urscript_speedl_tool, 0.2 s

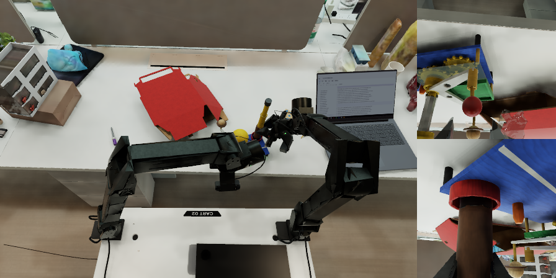R 209 780 528, -62 70 36, -50 0 -86, 27. L 61 739 387, -2 86 52, -100 1 -6, 30. Camera 869, 1 85 53, 100 -2 0

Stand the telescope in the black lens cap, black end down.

speedl(in_tool([-0.013, 0.003, -0.001, -0.03, -0.06, -0.01]), a=5) # right
rq_move(209) # right
speedl(in_tool([-0.003, 0.006, -0.001, -0.01, 0.01, -0.03]), a=5) # left
rq_move(171) # left
